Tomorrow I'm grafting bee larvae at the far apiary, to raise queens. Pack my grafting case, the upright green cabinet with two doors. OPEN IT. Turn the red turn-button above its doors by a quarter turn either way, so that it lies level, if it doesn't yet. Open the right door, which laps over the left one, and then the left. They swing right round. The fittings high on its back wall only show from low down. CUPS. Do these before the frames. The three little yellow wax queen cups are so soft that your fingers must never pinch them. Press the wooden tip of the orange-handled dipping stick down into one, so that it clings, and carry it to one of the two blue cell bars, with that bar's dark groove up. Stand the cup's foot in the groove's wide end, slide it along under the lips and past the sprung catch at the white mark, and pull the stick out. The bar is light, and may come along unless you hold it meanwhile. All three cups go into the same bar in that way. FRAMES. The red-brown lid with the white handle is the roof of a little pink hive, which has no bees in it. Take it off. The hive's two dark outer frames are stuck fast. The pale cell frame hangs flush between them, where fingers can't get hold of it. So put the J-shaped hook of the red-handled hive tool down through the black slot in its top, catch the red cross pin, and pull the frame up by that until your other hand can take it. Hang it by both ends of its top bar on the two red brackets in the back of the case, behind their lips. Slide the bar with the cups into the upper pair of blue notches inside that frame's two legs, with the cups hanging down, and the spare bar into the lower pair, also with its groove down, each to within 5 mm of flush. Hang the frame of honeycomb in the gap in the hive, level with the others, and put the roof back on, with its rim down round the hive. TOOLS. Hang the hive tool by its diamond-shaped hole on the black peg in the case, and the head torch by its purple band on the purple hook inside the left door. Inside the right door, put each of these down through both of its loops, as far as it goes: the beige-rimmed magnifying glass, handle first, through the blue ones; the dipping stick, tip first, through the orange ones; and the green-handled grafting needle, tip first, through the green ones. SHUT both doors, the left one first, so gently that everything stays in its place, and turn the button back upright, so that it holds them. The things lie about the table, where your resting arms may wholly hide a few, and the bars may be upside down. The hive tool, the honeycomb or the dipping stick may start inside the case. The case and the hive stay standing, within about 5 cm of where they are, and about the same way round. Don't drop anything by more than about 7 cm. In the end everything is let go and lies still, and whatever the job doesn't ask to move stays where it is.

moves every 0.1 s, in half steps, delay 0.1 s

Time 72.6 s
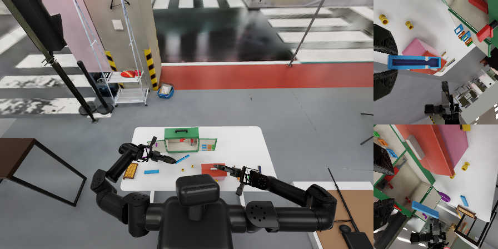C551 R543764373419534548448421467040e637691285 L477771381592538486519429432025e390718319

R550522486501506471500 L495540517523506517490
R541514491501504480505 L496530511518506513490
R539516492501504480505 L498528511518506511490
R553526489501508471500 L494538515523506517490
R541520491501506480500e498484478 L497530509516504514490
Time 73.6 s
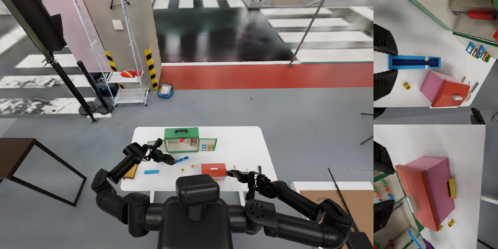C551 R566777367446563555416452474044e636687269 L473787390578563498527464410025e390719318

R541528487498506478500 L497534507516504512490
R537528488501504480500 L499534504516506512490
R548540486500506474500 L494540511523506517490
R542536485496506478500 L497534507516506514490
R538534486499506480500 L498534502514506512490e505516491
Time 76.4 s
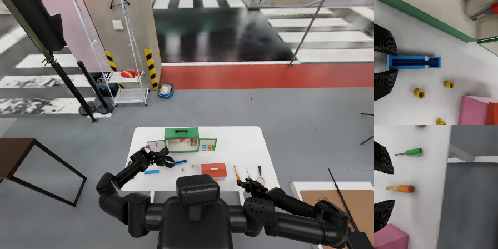C551 R594799360492581559401500487044e636687271 L470809396562577515524500403025e393725316

L496514501500500502490
L498514500
L500512500
L498514500
L496518499
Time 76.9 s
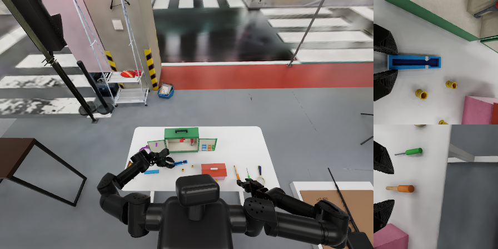C551 R594799360492581559401500487044e636687271 L470811396562577515523500403025e394726316

L493516497
L493512497
L500500500500500500490
hold
hold
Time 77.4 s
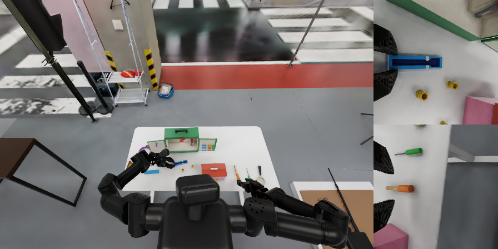C551 R594799360492581559401500487044e636687272 L470812397563576515523500403025e394727316

hold
R497522517500500500491
R493540530500502500491
R494542527500502498493
R499536520498502498493
R501528518498500500495
R501522516
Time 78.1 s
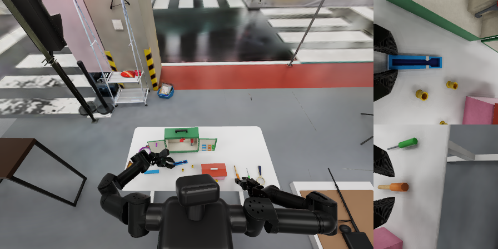C551 R593807366493581558401500488034e637692282 L470812397563576515523500403025e394727316

R500520512
R499510504
R501508504
R501510506
R501512508
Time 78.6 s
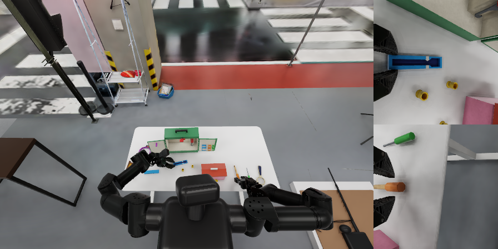C551 R592810368492581558401500487032e636694286 L470812397563576515523500403025e394727316

R501512508
R501512508
R501508506
R500504502500502500468
R500502500500502500468
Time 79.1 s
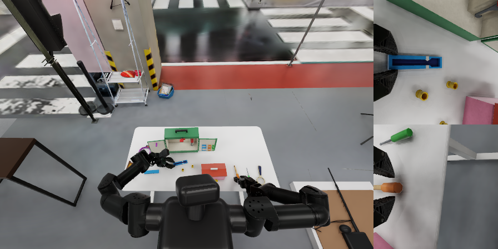C551 R592813370493581558401500488028e636695289 L470812397563576515523500403025e394727316

R500500498500500500477
R502500498500500500485
R502500498500500500485
R502500500500500498485
hold
hold
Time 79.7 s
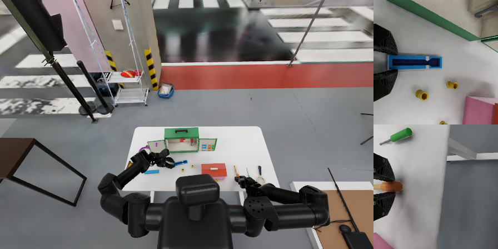C551 R592813370493581559401500488016e636695289 L470812397563576515523500403025e394727316

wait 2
R496462501499500504490
R492422499497502509490
R482412511497504521490
R468428513497504529490
R471442511493506532490
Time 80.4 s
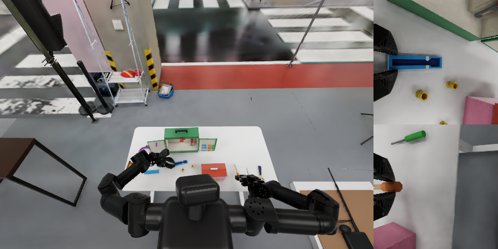C551 R589801368485582555401489490016e637691281 L470812397563576515523500403025e394727316

R469446507491506534490
R469446511493506534490
R471450511491506534490
R473450508492506536490
R475450510491508534490
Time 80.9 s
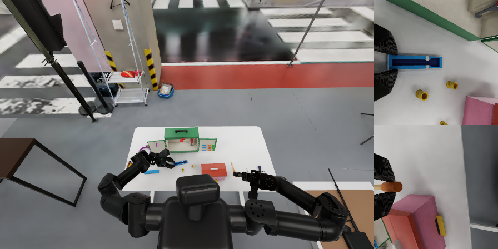C551 R580789368461579547409458497017e637688276 L470812397563576515523500403025e394727316

R475454508491508534490
R471454509491508534490
R473460506491510532490
R471460509491510534490
R471464507489510534490
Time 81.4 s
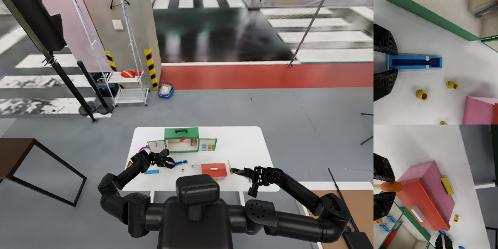C551 R571778368441568544428432509017e637688276 L470812397563576515523500403025e394727316

R470468505489510532490
R468470503489512532490
R468474501489512532490
R467478499487512532490
R467480499487514532490
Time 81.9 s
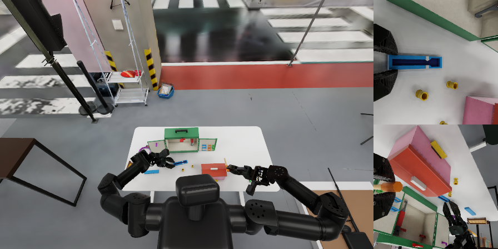C551 R563770369427552544453415523017e637688277 L470812397563576515523500403025e394727316

R465482500487514531490
R465484500487514531490
R464484500487516531490
R465488498485516531490
R463488496485516531490
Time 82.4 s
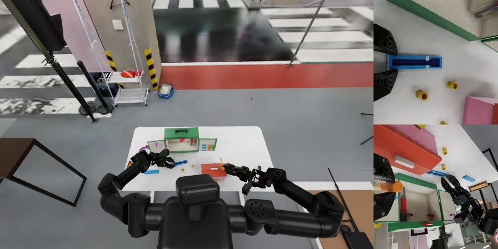C551 R554764369421535550484409538017e637689279 L470812397563576515523500403025e394727316

R463490498484518529490
R461492496482518527490
R461494496482518527490
R461490496482518527490
R461488494482518525490
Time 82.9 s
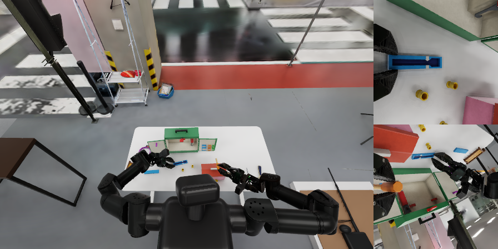C551 R545761370423523559515416551017e637691282 L470812397563576515523500403025e394727316

R459488497481520523490
R459490497479520524490
R457492495478520524490
R459494495477520522490
R456498493477520520490
